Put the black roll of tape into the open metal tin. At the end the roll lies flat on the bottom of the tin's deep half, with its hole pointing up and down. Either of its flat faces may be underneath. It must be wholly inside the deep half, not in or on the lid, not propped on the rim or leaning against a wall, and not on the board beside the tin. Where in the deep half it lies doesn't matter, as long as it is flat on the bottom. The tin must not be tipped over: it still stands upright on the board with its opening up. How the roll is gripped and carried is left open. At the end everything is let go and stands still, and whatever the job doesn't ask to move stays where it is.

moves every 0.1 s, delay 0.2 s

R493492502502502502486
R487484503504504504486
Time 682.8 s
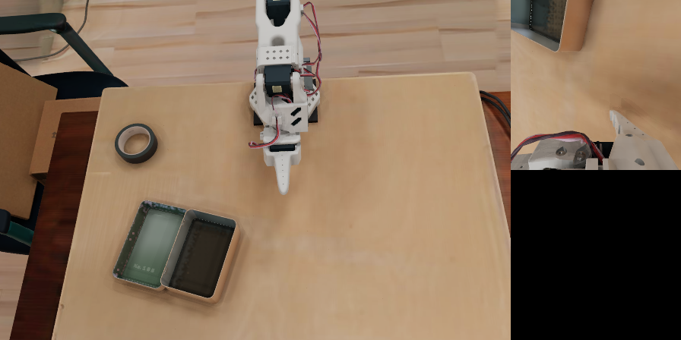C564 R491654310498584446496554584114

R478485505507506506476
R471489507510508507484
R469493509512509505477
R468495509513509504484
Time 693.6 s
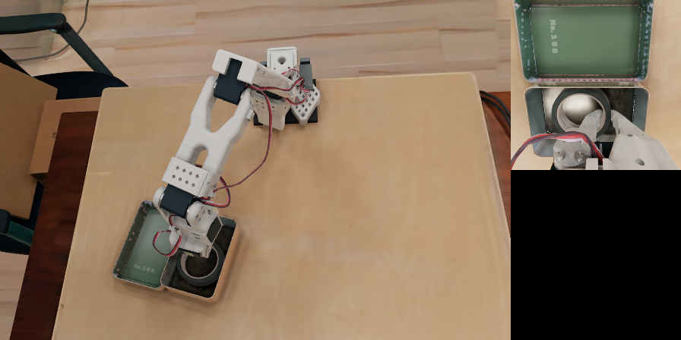C564 R463658292499600501528499596008

hold
R501500500500500500514
R501498500499500500513
R501495502500500500510
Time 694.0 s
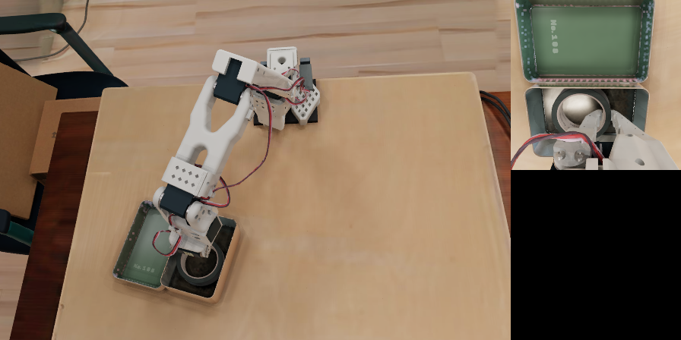C564 R463658292499600501527499596009

R501491503
R501476501
R500462500
R503461506496500502520
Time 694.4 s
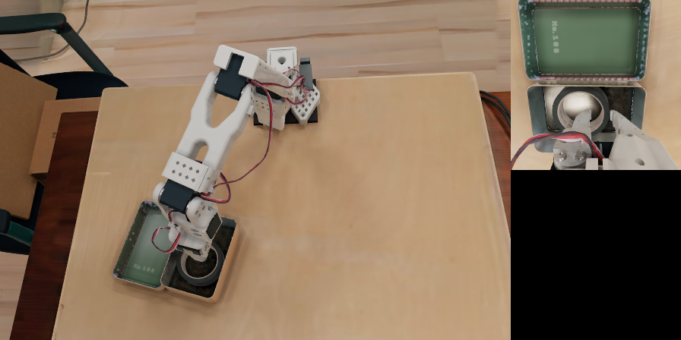C564 R464655293500600502527498596020

R509467518496500502520
R507485515500500500512
R502497504
hold
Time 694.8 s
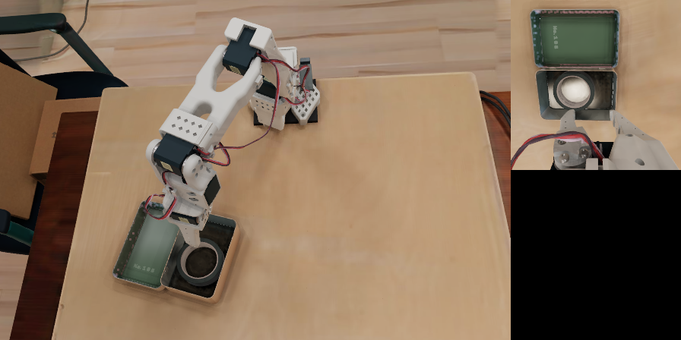C564 R465641297497600498527503596039

hold
hold
hold
hold
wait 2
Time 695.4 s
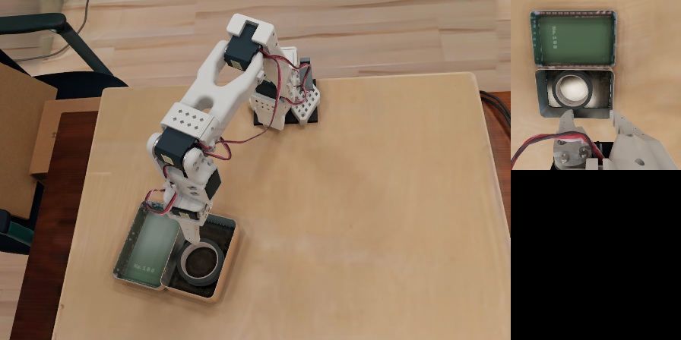C564 R466640297497600498527503596039

hold
hold
hold
hold
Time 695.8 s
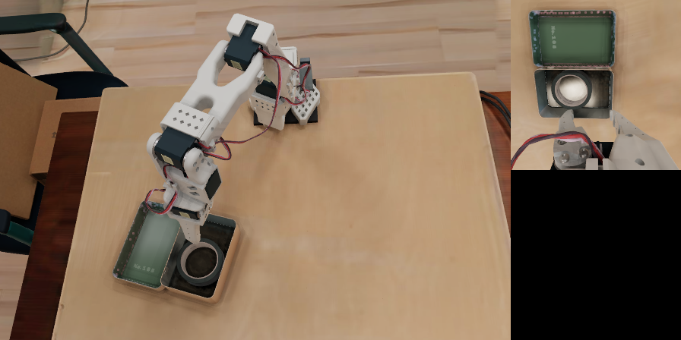C564 R466640297497600498527503596039

hold
hold
hold
hold
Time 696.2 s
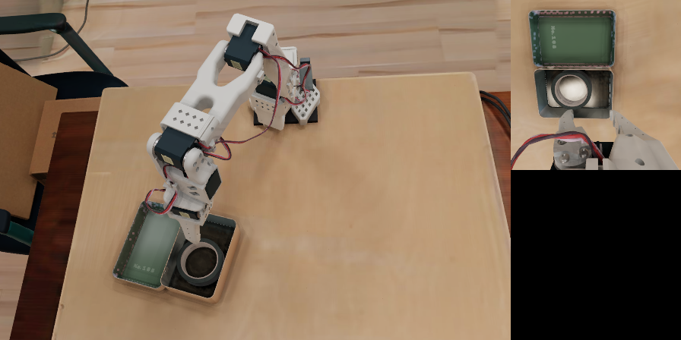C564 R466640297497600498527503596039

done
